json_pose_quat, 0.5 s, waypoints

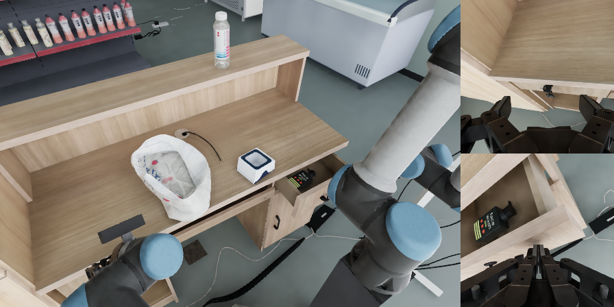R 274 -578 -46, 56 29 -78, -26 -83 -50, 1. L 339 285 100, 57 37 -73, 22 -93 -30, 85. Camera -66 184 777, 60 -35 -71, -51 -86 0
{"right": {"position": [0.274, -0.578, -0.046], "rotation": [0.213, -0.921, 0.202, -0.257], "gripper": 0.001}, "left": {"position": [0.339, 0.285, 0.100], "rotation": [0.182, -0.929, -0.054, -0.316], "gripper": 0.085}}

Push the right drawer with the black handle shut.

{"right": {"position": [0.305, -0.577, -0.050], "rotation": [0.209, -0.909, 0.170, -0.318], "gripper": 0.000}, "left": {"rotation": [0.184, -0.928, -0.057, -0.320]}}
